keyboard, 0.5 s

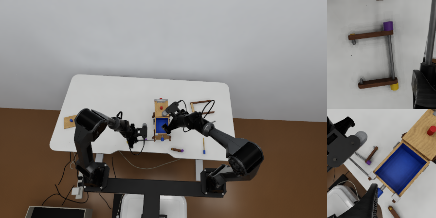R 59 913 406, -41 85 34, 72 7 69, 99. L -143 1103 365, 13 99 -7, 3 -8 -100, 15. Camera 1200, 2 89 46, 100 -2 0

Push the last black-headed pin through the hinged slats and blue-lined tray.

L> a8 r19 w3 i1 x15
